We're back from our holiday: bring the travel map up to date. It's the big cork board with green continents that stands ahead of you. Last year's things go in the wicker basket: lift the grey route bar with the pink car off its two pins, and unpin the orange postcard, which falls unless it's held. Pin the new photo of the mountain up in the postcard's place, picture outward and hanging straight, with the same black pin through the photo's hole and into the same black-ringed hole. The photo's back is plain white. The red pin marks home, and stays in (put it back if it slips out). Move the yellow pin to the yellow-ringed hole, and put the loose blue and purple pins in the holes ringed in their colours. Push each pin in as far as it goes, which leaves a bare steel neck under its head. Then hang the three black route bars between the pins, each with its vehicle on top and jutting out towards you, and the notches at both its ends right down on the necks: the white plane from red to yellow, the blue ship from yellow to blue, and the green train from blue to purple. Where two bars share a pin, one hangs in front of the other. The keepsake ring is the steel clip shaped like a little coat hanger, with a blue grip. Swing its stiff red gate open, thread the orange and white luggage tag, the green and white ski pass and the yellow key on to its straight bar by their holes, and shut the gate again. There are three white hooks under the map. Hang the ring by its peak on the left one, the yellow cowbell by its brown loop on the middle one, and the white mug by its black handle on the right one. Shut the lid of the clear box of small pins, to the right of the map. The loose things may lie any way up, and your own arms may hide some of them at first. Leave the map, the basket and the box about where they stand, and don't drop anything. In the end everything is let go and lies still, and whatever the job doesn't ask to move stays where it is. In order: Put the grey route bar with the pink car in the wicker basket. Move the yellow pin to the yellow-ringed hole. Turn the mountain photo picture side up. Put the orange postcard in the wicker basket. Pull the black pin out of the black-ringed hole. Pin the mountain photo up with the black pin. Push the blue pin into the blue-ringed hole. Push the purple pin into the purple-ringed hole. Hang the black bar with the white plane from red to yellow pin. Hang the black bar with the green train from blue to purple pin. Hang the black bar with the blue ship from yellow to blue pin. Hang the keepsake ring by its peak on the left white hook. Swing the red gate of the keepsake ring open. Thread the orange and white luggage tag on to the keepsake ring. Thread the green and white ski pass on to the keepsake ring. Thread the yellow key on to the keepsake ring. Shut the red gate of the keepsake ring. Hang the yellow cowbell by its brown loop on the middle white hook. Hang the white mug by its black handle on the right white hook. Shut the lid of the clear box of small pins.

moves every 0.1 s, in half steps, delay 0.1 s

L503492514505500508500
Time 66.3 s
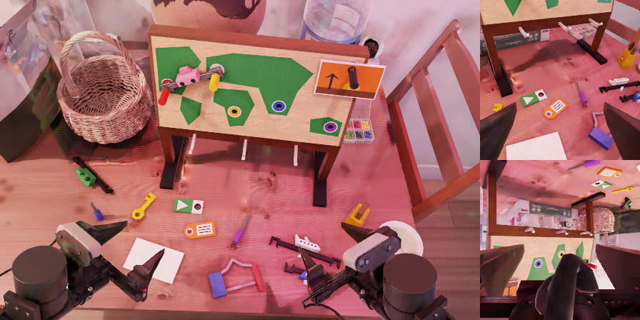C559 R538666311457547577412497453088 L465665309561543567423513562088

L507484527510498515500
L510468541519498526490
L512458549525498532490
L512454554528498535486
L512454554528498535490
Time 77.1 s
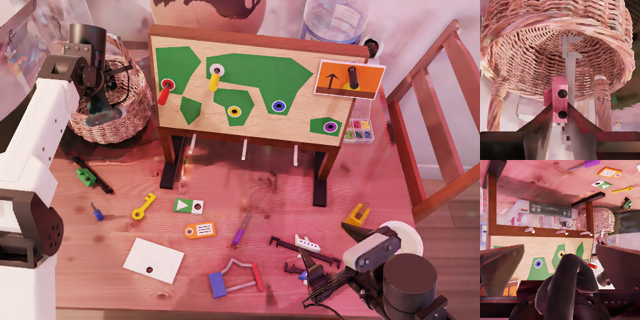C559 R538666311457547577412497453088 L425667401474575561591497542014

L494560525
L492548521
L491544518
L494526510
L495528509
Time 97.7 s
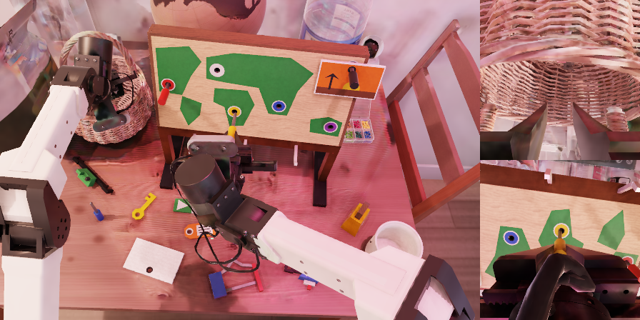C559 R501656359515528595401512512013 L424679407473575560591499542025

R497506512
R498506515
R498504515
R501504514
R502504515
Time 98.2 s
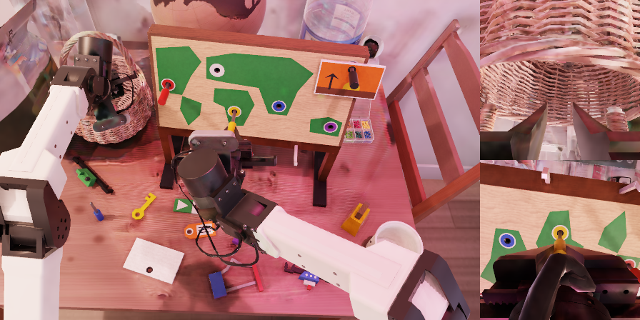C559 R501657362514528595401512511013 L424679407473575560591499542025

R502506515
R502506515
R501504517
R502504515
R502506515
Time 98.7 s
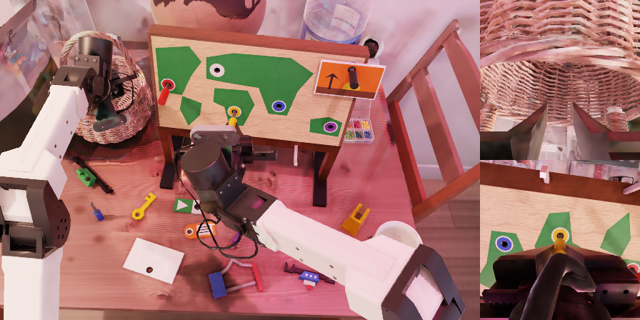C559 R502658365514528595401512511013 L424679407473575560591499542025

R501506517
R502506515
R501502510
R500500500
hold
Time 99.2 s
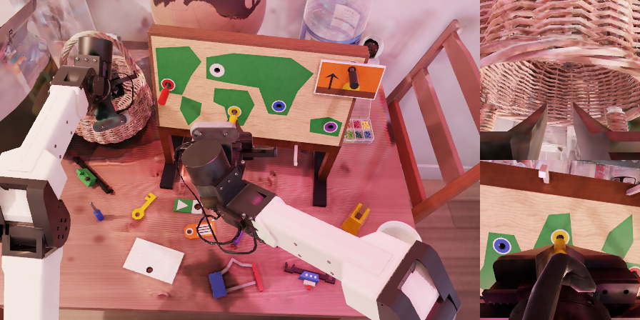C559 R502658366514528595401512511013 L424679407473575560591499542025

hold
hold
R500502504
R500502507
R501502510
R502504513
R500500500
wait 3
R499502502500500500516 L501480487502502497500
R499502502500500500516 L502458473506502494500
R500500500500500500513 L501442461510504492500
L499444452511504490500
L499452452509504489500
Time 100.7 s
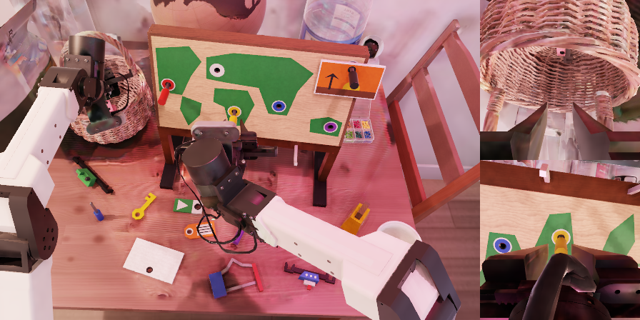C559 R502658367515528595401512512028 L425673401476574563591495540025

R496498488 L500456451509504489500
R496496476 L500458446508504491500
R495492469 L500456442508504491500
R499492478 L500472465507504492500
R499494478 L500476462507504492500
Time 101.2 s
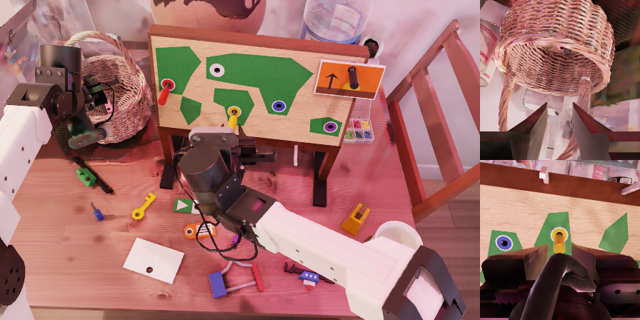C559 R501657363514528595401512511028 L424660387484571569592486536025

R499494471 L499476448505504491500
R497490466 L501462437508504491500
R499492478 L501472463507502492500
R495500478497498498500 L500480462507502492500
R488506469493492496500 L500480446505504491500
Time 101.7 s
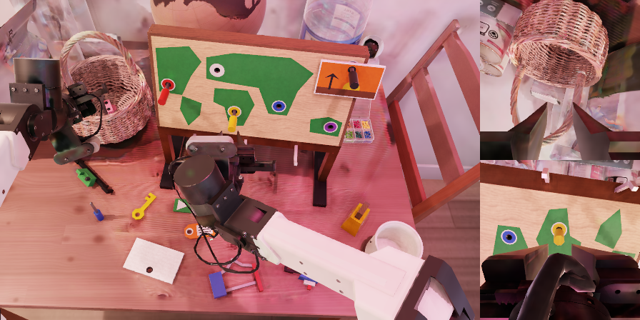C559 R500656358514528595401512511028 L424654375490569572592479533025

R483508462491490495500 L500464434508504491500
R488506477493492496500 L501476461507504492500
R485512475491490495508 L500484458504504493500
R478516468488484493508 L501482444505504491500
R471518459484480492500 L502468431508504491500
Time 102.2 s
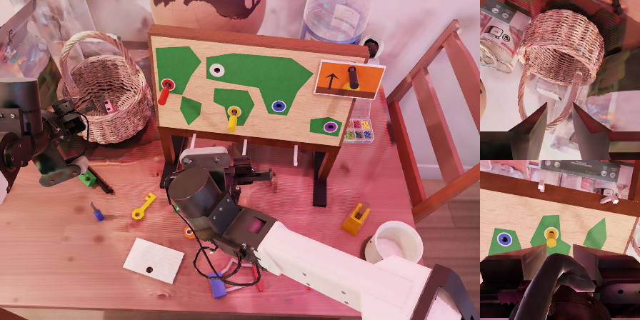C559 R497658351508533594401516503033 L424649363496566575592473529025

R482512472490486494500 L503480457506504494500
R483514478490486494508 L504488455504504493500
R478516475488482493508 L503486441504504493500
R471522466485478491505 L503472429508506491500
R481514477490486494500 L502484454506504494500
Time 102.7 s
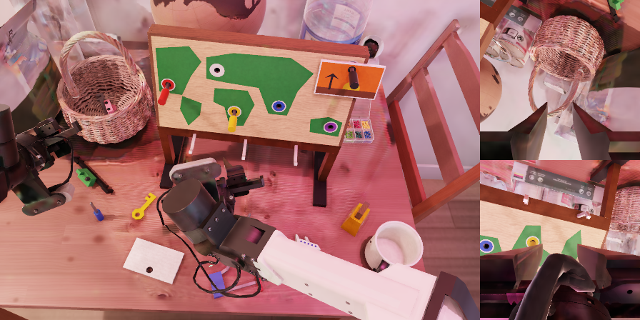C559 R492662344497543590403520488042 L425642349501561579591466524025

R482516480488486493508 L505492454505504496500
R477518477486482492508 L506488440506506494500
R473522472485478491505 L507480431510508492500
R467530470481474489508 L509484431510508492500
R463534468478470486507 L513490428510508492500
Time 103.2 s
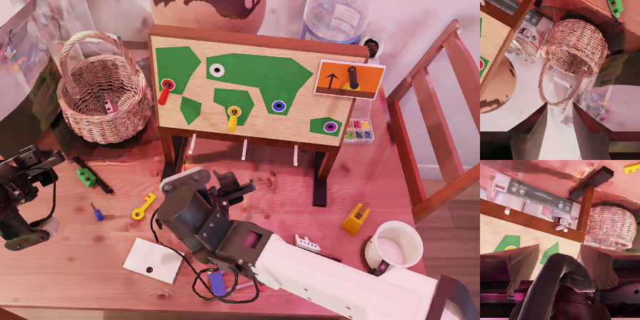C559 R487667339487552584407522472051 L425638335507555583590460519025

R472526476485478491500 L510494452506506494500
R472530476485476491508 L515502464506506494500
R464534474481472489508 L517510464508508495500
R459542468476466485511 L515504476507506497500
R459546468476466485507 L507498492
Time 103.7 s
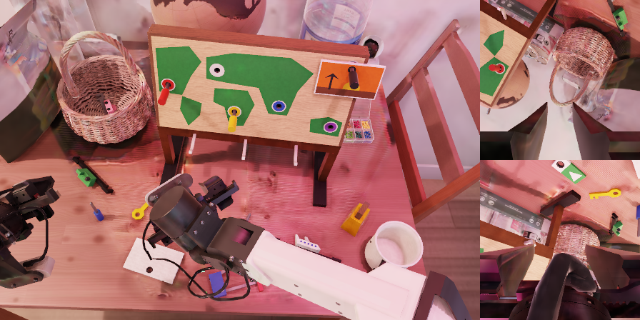C559 R480673333477564573415523453062 L428638324513551585589456512025

R460548469476466485510
R460550469476466485508
R461550472475466487512
R461552472473466486508
R460556473474466484508
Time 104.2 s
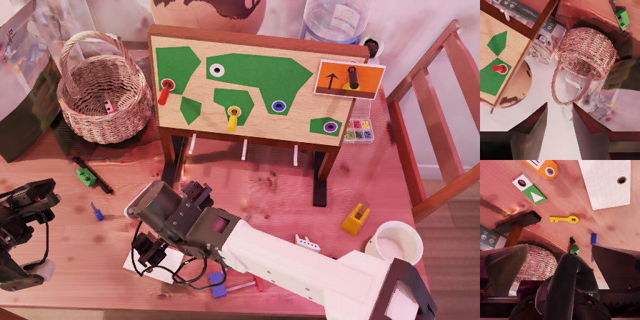C559 R470685325467580549434518427080 L429638323514550586589455511025

R459560471476464485505
R461562472476466485500
R464558474479470488500
R479542480485480491500
R483534482488484493500
